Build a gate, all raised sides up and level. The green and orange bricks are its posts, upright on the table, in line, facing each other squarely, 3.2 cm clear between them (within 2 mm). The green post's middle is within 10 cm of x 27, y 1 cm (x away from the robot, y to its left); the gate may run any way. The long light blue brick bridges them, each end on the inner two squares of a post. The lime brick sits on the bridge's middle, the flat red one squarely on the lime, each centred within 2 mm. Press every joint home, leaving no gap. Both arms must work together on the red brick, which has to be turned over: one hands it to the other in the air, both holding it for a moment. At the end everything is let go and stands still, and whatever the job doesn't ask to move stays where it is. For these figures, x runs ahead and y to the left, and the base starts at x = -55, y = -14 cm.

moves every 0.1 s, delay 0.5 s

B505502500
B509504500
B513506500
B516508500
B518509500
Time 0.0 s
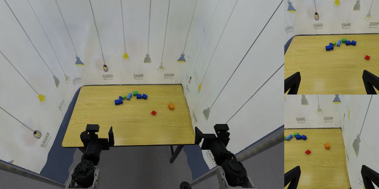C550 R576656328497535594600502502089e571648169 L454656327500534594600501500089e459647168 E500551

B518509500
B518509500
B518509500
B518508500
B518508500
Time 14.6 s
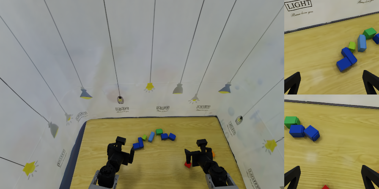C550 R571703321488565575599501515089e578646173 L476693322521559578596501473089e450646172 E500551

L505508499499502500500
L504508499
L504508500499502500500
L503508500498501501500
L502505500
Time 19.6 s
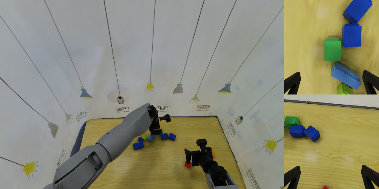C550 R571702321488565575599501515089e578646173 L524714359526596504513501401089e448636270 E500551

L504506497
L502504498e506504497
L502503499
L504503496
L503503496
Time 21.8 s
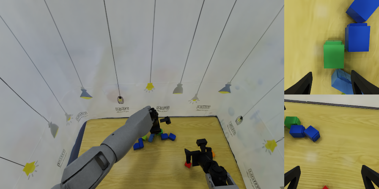C550 R571702321488565575599501515089e578646173 L525724358524597503513500401054e454637270 E500551

L503508502
L502508502
L502508501
L502505502
L502503502
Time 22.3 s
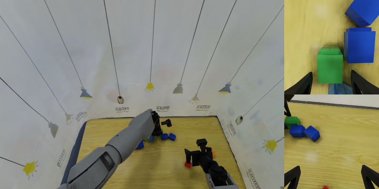C550 R571702321488565575599501515089e578646173 L526729357524597503512500401055e458637270 E500551

L502501502
L501500502
L500500502
L500500502
L499501502
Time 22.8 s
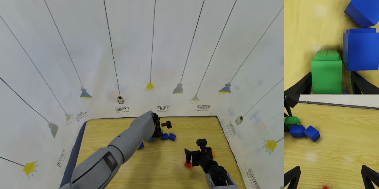C550 R571702321488565575599501515089e578646173 L527733357524597503512500401055e461637270 E500551

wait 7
L500501500500500500460
L500501500500500500460
L500501500500500500460
L501502500499500500469
L500502500500500500469
L500501500500500500469
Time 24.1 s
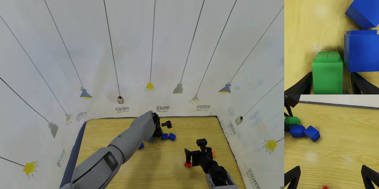C550 R571702321488565575599501515089e578646173 L527732357524597503512500401040e461637270 E500551

L500502499
L500502499
L500502499
L500503499
L500494500
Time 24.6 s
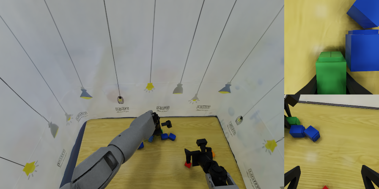C550 R571702321488565575599501515089e578646173 L527732358525597503513500401031e461637270 E500551

L499485500
L501474500
L497469502
L494483502
L494497502
L497503500
L499502500
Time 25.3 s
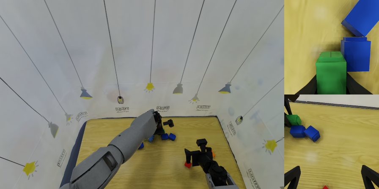C550 R571702321488565575599501515089e578646173 L530725357526596503512499401031e459637270 E500551

L499502500
L499503500
L499503500
L499502500
hold
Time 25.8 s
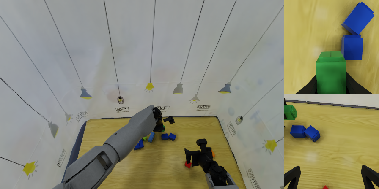C550 R571702321488565575599501515089e578646173 L528720358525597503512500401031e455637270 E500551

L500502500
L499502500
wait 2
L500502500
L500502499e500502499
L501501498500501499490e500504496
L501501496500502497490e499506493
L501500493500502495490e498508489
L500500490499503495490e498510486
L497501488499504495490e498512483
L494501488500505494490e497513480
L491501486500505494490e496514476
L485502485500505494490e495514474
L480503484501505495490e494514472
L474505483501505496490e493514470
